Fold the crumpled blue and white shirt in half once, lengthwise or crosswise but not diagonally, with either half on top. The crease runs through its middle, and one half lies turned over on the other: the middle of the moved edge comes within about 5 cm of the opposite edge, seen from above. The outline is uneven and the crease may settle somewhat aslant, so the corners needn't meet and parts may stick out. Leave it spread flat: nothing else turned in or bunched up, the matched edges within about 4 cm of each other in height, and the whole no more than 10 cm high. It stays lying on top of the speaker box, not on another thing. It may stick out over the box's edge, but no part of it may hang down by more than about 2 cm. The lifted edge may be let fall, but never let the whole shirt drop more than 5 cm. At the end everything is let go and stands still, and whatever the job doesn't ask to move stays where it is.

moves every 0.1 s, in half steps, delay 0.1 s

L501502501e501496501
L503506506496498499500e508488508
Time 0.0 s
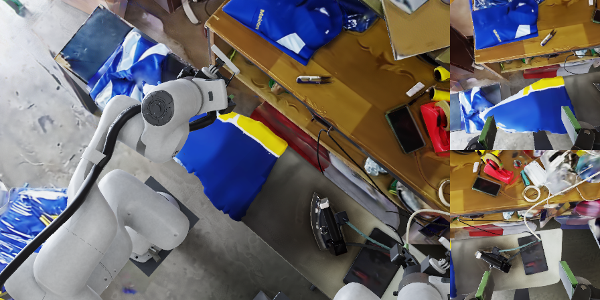C581 R612845241532587537577498437088e504803135 L490846348533587537575500434088e406802224

L506514514490498496500e517474517
L507522524484496493500e530460530
L510528533479494490500e538450538
L510536538477492489500e545444548
L508542548475490486500e554440559
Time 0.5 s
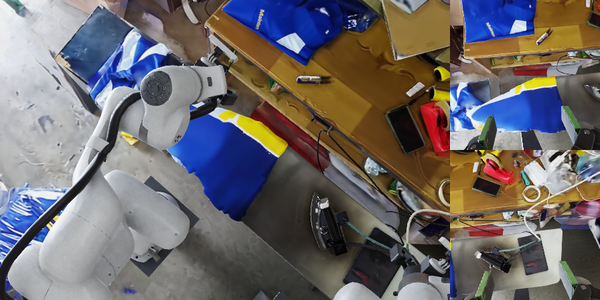C581 R612845241532587537577498437088e504803135 L492852353537589525578485439088e412793232

L503550559473486484500e559440571
L497558568472482483500e562440585
L489568576472478483500e564446598
L480578582473474482500e565454607
L466590588473470482500e565464619
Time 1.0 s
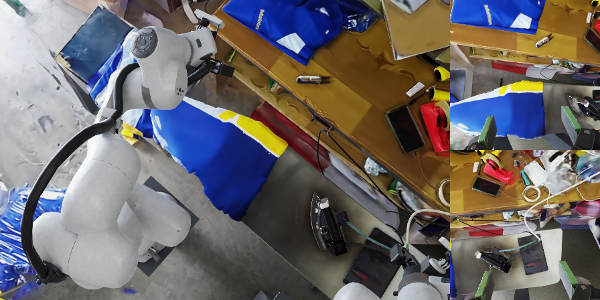C581 R612845241532587537577498437088e504803135 L489869370547588510583459463088e427781254

L453602592475466483500e562476630
L435616593477462486500e559488639
L418626590480458489500e554504644
L404638579480456492500e545518644
L388646569483456494500e535534646
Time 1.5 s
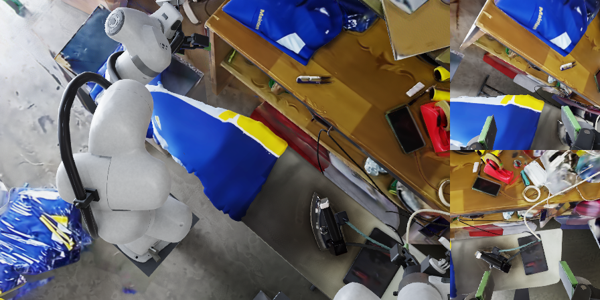C581 R612845241532587537577498437088e504803135 L470900392554584511584446505088e440779288

L374654555484456499500e528548644
L361656537487456504500e523562636
L354656518489456508500e513572626
L347654500489458511500e503580616
L346648482490460513500e496588606
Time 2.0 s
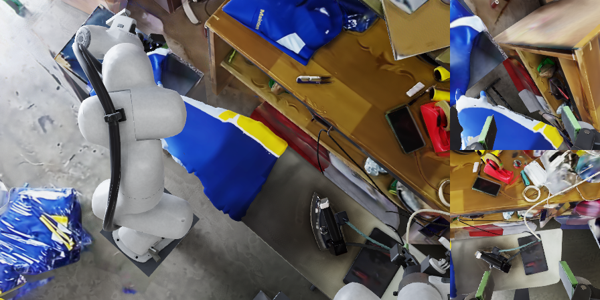C581 R612845241532587537577498437088e504803135 L433941398543588519575453546088e445794321

L352636467490464516500e491590593
L360624453492468517500e487590578
L370612443492472517500e484588566
L380598439493476516500e483584557
L395584441492480514500e484576544
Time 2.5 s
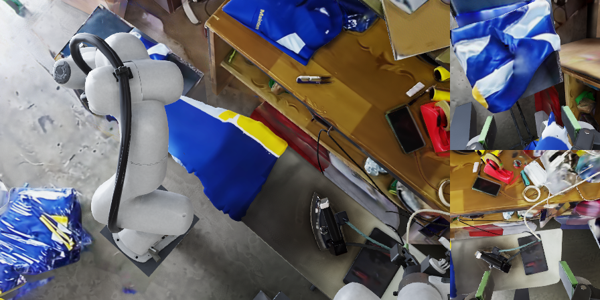C581 R612845241532587537577498437088e504803135 L396973384524595520564469570088e442815340

L414566448493484513500e484564533
L432550455494486511500e487552524
L452534466497490508500e490536516
L473518482499496504500e497522508
L490508496e499508504
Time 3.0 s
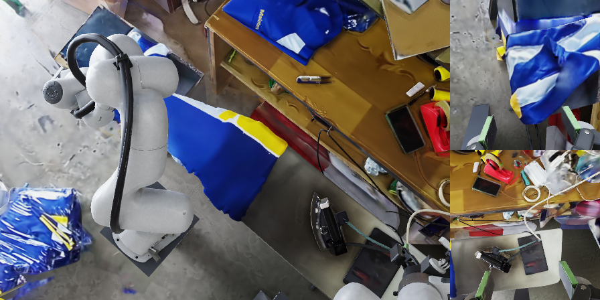C581 R612845241532587537577498437088e504803135 L381985373514597518558478578088e439828347

hold
hold
hold
hold
L506530497500500500460
L508560494501500501460
